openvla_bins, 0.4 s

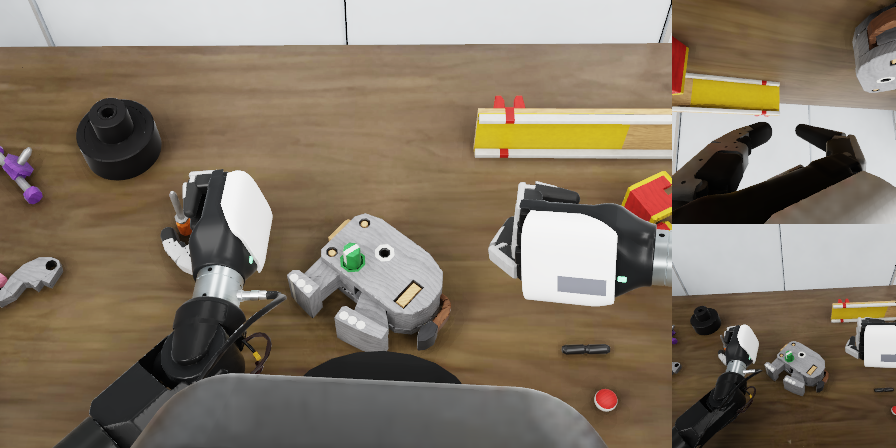R 189 -3 863, -17 -37 91, -97 23 -9, 23, tips -5 121 182, -5 162 177, -14 122 115, -33 124 111, -52 127 109. L -171 -5 1010, -69 -14 71, 55 -73 40, 32, tips 9 116 181, 8 167 177, 17 123 114, 36 124 110, 55 127 108. Camera 864, -6 -52 -85

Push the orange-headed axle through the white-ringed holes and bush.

128 128 128 128 128 128 70 128 128 128 128 128 128 128 128 128 128 128 128 128 128 128 128 128 128 126 128 129 52 128 132 126 128 125 127 128 128 128 128 128 128 128 128 128
